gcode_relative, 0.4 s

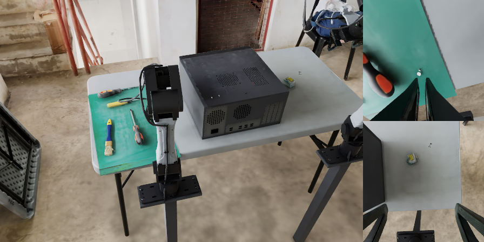R 275 -394 302, 44 -1 -90, -3 -100 -1, 98. L 258 320 61, 1 -1 -100, -34 -94 0, 13. Camera -595 449 906, 70 -17 -69, -24 -97 0

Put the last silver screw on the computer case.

T2 G91 G1 X0.2 Y0.7 Z-4.4 A-0.3 B0.3 C-0.5 S12.1
